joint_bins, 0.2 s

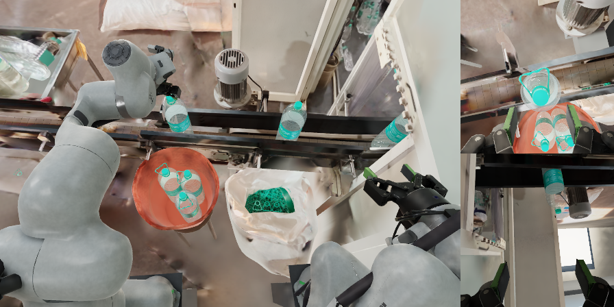R joints -49 -96 -2 -161 41 104 135, 245 -358 536, 84 3 -54, -2 100 2, 87. L joints -5 -1 -3 -115 -6 138 15, 644 212 373, 40 -12 -91, -31 -95 -2, 67. Camera 24 25 1115, 45 -3 -89, -6 -100 0

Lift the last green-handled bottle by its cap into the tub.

128 128 128 128 128 128 128 254 128 128 128 128 128 128 128 198
